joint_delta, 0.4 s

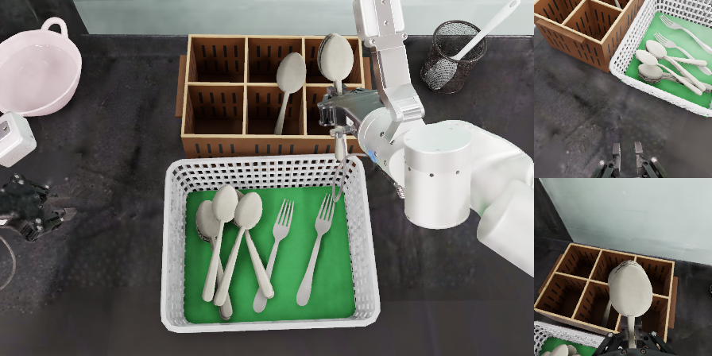R joints 66 41 -71 -105 103 31 -53, 559 -74 243, 74 26 -61, 29 -95 -5, 8. L joints -64 80 76 -99 -48 25 -43, 427 291 162, 34 -55 -76, -85 -52 0, 18. Camera 152 4 873, 41 2 -91, 2 -100 -1

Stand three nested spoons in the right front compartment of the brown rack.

R482482475549370413550492 L500500500500500500500501
